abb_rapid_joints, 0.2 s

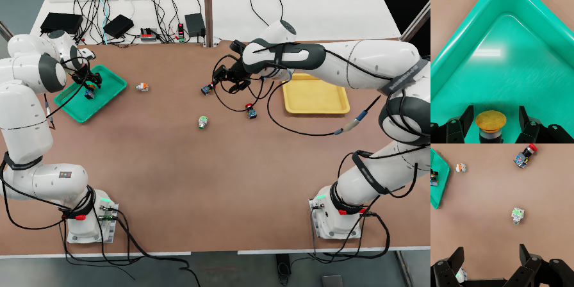R joints 21 1 22 -125 44 143 10, 411 -46 294, 0 57 -82, 1 -82 -57, 80. L joints 2 42 10 -98 -10 140 15, 653 657 17, 0 0 -100, 2 -100 0, 66. Camera -245 -17 1117, 44 0 -90, -1 -100 -1
T_ROB_R: MoveAbsJ [20.9,1.1,21.8,-124.9,44.3,142.6,10.3], vmax, fine, tool0;
T_ROB_R: g_MoveTo 80.3;
T_ROB_L: MoveAbsJ [1.8,42.0,9.6,-98.1,-9.8,140.0,15.4], vmax, fine, tool0;
T_ROB_L: g_MoveTo 65.9;

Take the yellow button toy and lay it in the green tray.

T_ROB_R: g_MoveTo 80.1;
T_ROB_L: MoveAbsJ [1.6,40.7,9.8,-99.0,-9.6,139.4,15.2], vmax, fine, tool0;
T_ROB_L: g_MoveTo 65.6;
